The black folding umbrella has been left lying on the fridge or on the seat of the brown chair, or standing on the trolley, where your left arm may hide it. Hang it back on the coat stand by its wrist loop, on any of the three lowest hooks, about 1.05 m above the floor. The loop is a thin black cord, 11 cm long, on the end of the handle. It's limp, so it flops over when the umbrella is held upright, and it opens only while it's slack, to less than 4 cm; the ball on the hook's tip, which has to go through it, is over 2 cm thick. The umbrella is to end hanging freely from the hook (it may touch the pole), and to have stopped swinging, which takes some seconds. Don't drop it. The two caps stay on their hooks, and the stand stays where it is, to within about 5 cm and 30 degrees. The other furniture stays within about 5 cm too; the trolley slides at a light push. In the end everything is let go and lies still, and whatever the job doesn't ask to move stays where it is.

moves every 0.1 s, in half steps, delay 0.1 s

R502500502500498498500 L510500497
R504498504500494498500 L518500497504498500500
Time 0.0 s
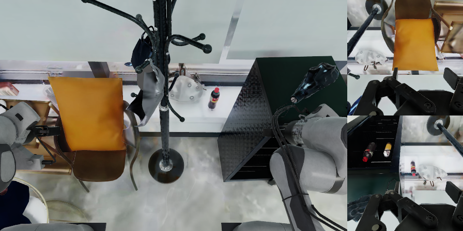C562 R593687334500589545400499501087e574638187 L392684337501589546400499503088e401640188

R509496511498486494500 L541502491508498499500
R513492517495480492500 L563502485514496499500
R518490525495474488500 L587502479520494498500
R523486532493470486500 L600500472524492498500
R525484534493470486500 L594500471524492498500
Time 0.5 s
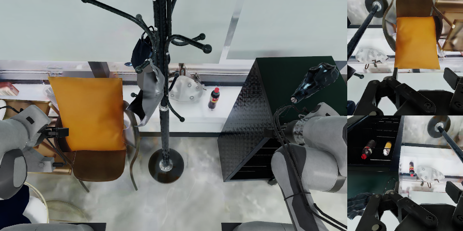C562 R593687335499590544400502493087e576637188 L400685336499587549400498502088e402644185

R527482538491468487500 L592500469524492498500
R529482540491466487500 L592502471526492496500
R531482540491464485500 L596502471526492496500
R531482540489464483500 L598502470526492496500
R531482538489462483500 L598502470526490496500
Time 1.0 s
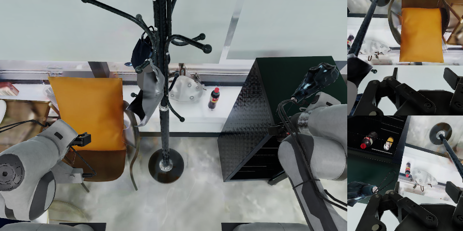C562 R597684340497591541405510472087e582631194 L420685332496580561400497498088e400656177

R531480538489462483500 L596502473526490496500
R533480536489462483500 L594502473526490496500
R533480536489464483500 L592502473526492496500
R533482536489464483500 L592502475526492496500
R533482536489464483500 L592502475526492496500
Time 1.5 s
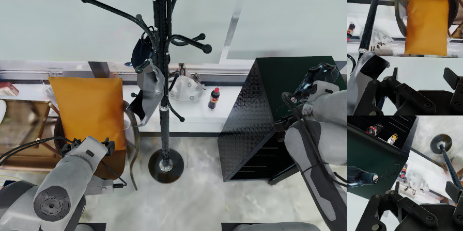C562 R600683345497593538413516454087e586626201 L436686328493571570400497494088e397664174

R533482536489462483500 L592502475524492496500
R535480535489462483500 L592500475524492496500e500514496
R535480535489462483500 L596496475524492496500e510508497
R535480535489464483500 L602496474522492496500
R535480535489464483500 L606498474520494496500
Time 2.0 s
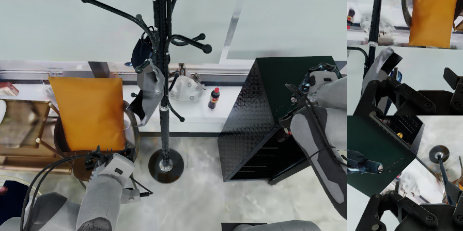C562 R604681350498594534427521435087e590622208 L452686323489560579401497489088e397668172

R537478541486458479500 L581502482512496495500
R540476545486454477500 L552502492506496496500
R542474549486450477500 L526502502502498494500
R544474553486448475500 L514502505500498494500
R546474553486448475500 L512502505
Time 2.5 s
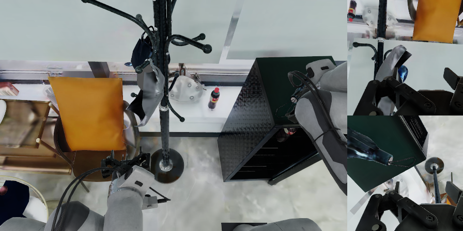C562 R609678356500596528452525416087e593618218 L462686320488554583401498487088e399669172

R546474553486448475500 L512502503
R546474553486448475500 L510500503
R546472553486448475500 L508500503
R546472551486448475500 L506500502
R546472551486448475500
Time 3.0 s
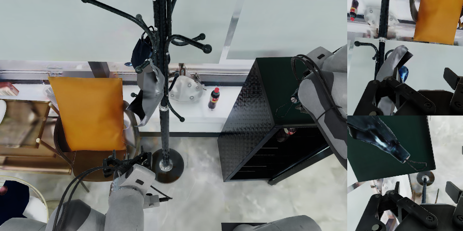C562 R614675363504597524481524405087e594616228 L464686321489554583401500486088e400668172

R546472551486448475500
R546472553486448473500
R546470553486448473500
R546470553486448473500
R546470551486448475500
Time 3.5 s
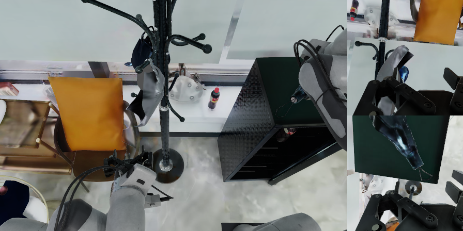C562 R620672371510597521516519403087e594614238 L464686321489554583401500486088e401668172

R546470551486448475500
R546474551486448475500
R544476549486450475500 Le492494503
R544488549488454475500 Le492492503
R544496549488456477500
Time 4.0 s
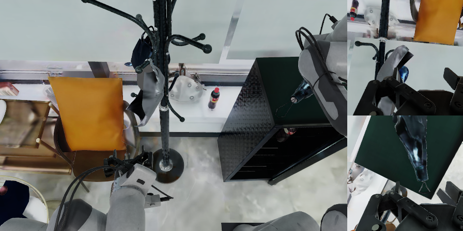C562 R626669379516597520548510413087e592613248 L464686321489554583401500486088e401668172

R539510541491468483500
R535518535495478486500
R529520532497488490500
R522518526500492494500
R516514523502494496500
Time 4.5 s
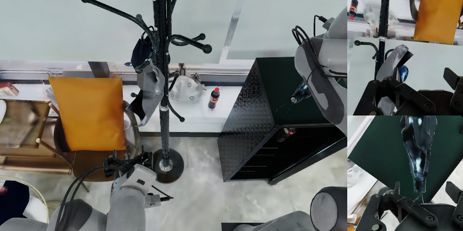C562 R631673383521596517561501421087e589613254 L464686321488554584401500486088e401667172

R514512521502494498500
R511514519502494498500
R509516517502494498500
R509518517502494500500
R507514515
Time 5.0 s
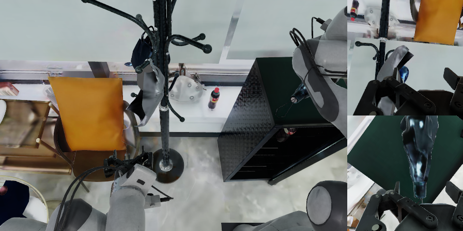C562 R633676385523596517563499422087e589613256 L464686321489554583401500486088e400666173

R505508514
R503504512
R501500512
R501500508
R500500506
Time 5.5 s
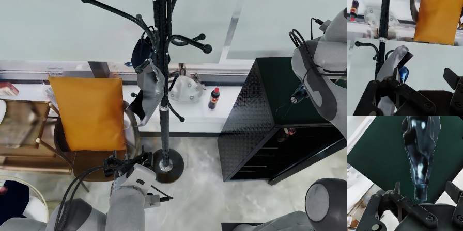C562 R634677386523596518564499423087e588613257 L464686321489554583401500486088e400666173

hold
hold
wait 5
R508514501
R516528501
R526554502
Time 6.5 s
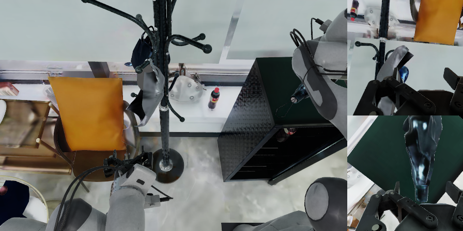C562 R634678387522596519564500424087e588613258 L464686321489554583401500487088e400666173

R534578501498498500500
R536586501
R536592503
R533594506
R524576504
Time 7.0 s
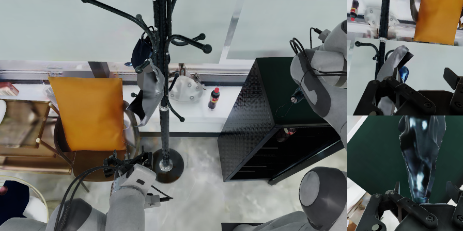C562 R641692388522596519565500424087e587614263 L464686321489554583401500487088e400666173

R518572505
R515568507
R513564507
R514564505
R510546501
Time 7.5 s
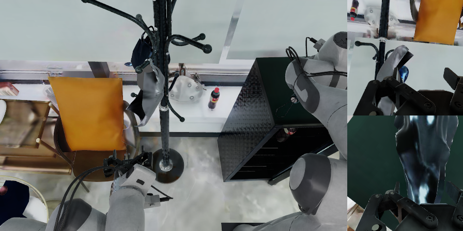C562 R643703390522596519565500424087e585615269 L464686321489554583401500486088e400667173

R506530498
R502514496
R498508494
R498504494
R498504494
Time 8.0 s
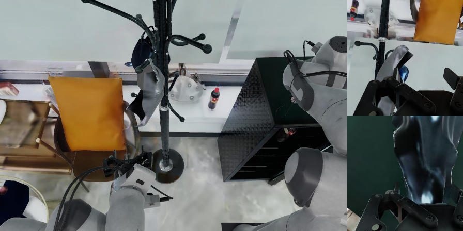C562 R645707391523596518565499424087e584616272 L464686321489554583401500486088e400667173

R498506494500498504460
R496504494500498504460
R496504496500498502460
R494500496500500500460
R494500496500500500460
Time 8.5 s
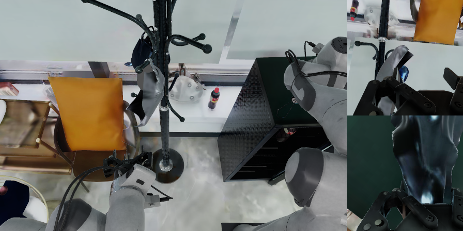C562 R645707390522596518565500424069e584616272 L464686321489554583401500486088e400667173

R494502496500500500460
R496502496500500500460
R496502496500500500460
R498502496
hold
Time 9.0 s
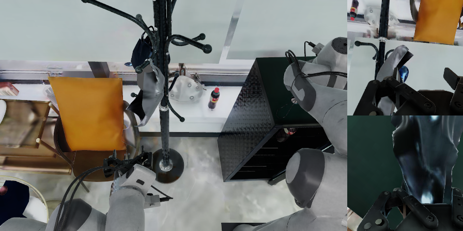C562 R645707390521596519565500424067e584616272 L464686321489554583401500486088e400667173

hold
hold
R502492498
R502484498
R502462498
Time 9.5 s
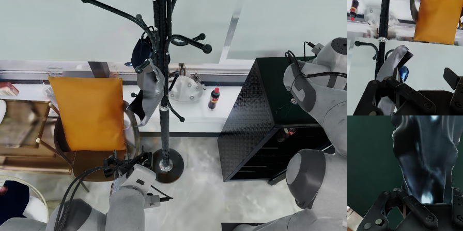C562 R644707390521596519566500425067e584616271 L464686321489554583401500486088e400667173

R502442500
R502420500
R506402504
R508404505
R511416507
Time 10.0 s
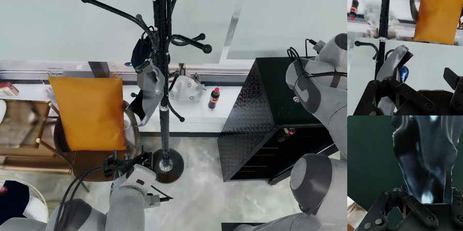C562 R643701389520596519567500426067e585615268 L464686321489554583401500486088e400667173

R513438509
R513456509
R513466509
R513468509
R513468511
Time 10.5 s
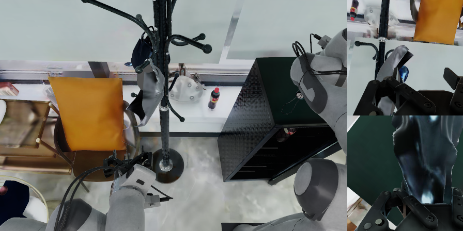C562 R643696389520596519567501426067e586614266 L464686321489554583401500486088e400667173

R513468511
R511470511
R511480509
R507490508
R504500506
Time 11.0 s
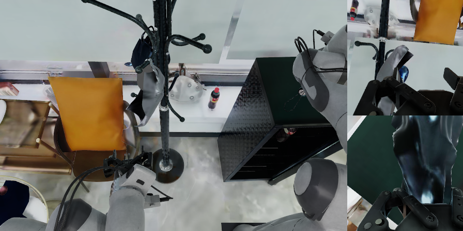C562 R644692389521596519566501425066e586614266 L464686321489554583401500486088e400667173

R504506504
R502506502
R502504500
hold
hold
